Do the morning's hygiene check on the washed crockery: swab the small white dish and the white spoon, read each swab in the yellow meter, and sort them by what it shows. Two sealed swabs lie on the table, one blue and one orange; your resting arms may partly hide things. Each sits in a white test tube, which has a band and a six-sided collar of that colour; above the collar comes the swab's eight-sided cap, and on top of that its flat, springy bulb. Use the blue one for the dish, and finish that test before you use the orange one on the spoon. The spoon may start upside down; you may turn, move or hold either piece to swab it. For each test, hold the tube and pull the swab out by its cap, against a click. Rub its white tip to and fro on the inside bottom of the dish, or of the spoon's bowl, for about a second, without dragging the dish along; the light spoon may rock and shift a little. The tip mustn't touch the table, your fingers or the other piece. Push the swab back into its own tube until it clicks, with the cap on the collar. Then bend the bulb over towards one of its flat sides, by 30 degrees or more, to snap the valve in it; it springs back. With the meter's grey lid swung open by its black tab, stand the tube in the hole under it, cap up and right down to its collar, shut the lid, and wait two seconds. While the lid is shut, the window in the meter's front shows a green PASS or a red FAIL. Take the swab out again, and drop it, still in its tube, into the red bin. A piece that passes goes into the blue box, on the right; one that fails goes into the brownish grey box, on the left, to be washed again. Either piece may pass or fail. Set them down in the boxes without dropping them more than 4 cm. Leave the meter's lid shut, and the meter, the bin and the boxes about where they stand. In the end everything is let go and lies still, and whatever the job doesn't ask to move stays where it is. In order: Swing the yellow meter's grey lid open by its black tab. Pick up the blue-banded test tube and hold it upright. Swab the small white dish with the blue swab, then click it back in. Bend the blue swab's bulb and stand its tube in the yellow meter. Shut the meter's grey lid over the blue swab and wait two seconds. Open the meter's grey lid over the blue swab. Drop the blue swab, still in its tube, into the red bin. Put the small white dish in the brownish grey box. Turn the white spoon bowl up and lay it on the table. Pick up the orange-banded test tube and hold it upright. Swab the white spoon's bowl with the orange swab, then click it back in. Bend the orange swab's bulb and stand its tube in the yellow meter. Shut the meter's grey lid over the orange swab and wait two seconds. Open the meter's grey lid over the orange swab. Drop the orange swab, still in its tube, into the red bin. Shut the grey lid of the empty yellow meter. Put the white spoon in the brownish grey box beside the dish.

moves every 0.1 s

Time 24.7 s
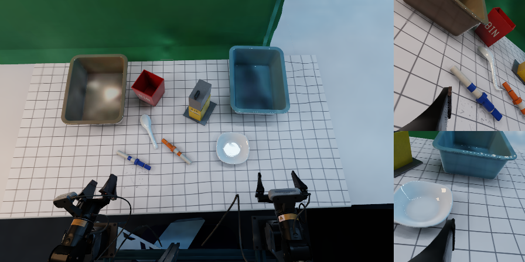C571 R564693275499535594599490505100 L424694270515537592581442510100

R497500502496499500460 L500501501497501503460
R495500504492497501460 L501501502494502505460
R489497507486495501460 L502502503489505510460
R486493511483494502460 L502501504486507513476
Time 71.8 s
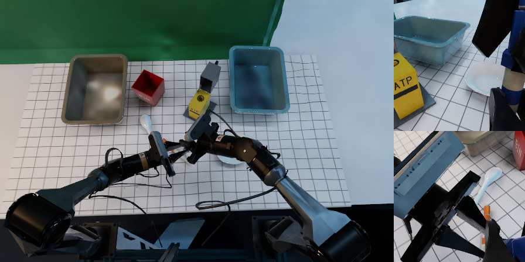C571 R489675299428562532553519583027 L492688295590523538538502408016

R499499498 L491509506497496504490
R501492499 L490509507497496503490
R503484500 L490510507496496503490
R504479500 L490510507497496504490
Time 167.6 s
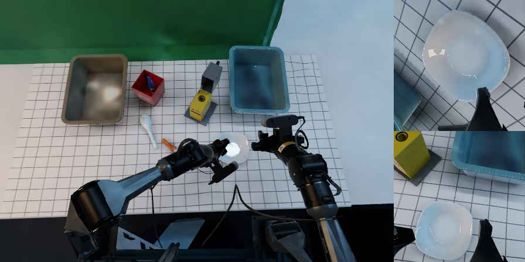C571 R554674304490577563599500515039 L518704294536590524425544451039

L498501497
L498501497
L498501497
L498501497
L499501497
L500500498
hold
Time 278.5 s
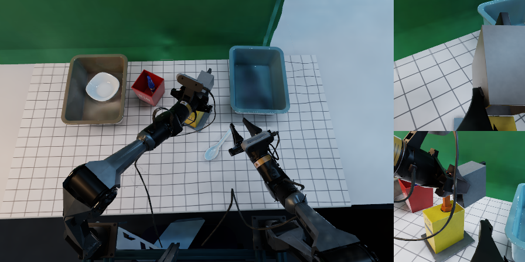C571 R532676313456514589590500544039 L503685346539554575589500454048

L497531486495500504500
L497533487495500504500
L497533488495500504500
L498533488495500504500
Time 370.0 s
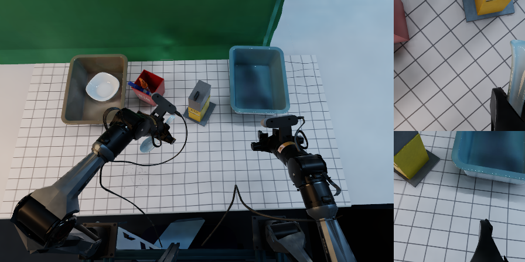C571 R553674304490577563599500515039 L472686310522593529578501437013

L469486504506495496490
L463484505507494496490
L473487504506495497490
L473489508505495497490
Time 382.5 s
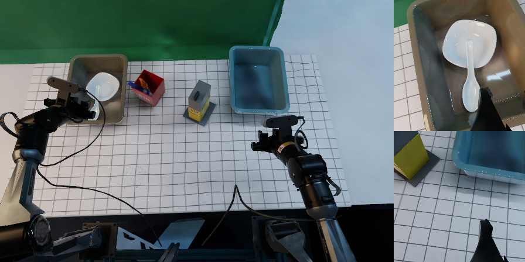C571 R553674304490577563599500515039 L405678331502576565596517476036

hold
hold
hold
hold
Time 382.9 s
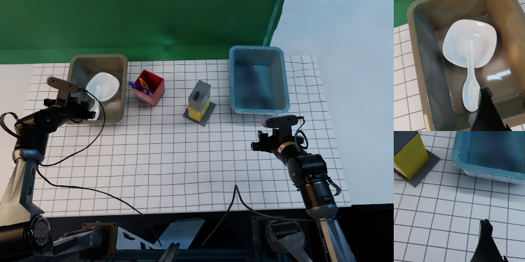C571 R553674304490577563599500515039 L405678331502576565596517477036

hold
hold
hold
hold
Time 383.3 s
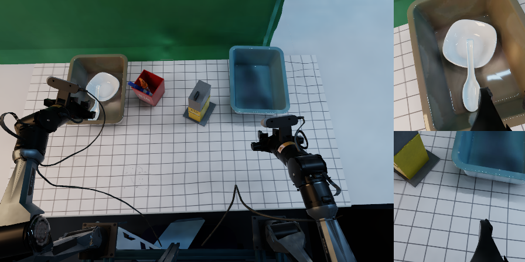C571 R553674304490577563599500515039 L405678331502576565596517477036

done
